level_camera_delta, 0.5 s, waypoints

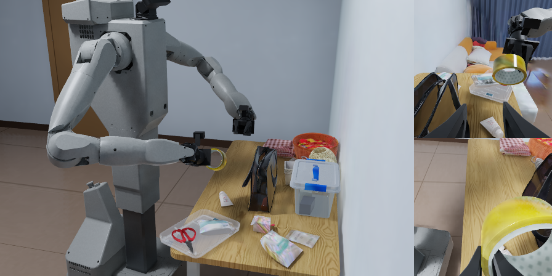R -8 697 1651, 30 46 83, 95 -10 -29, 10. L 150 644 1840, -25 1 -97, -97 -1 25, 35. Base. Head 0 57. Camera 907, 0 34 94, 100 0 0

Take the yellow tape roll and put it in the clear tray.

R439551354437502523490 L499500500500500500501 B500500500
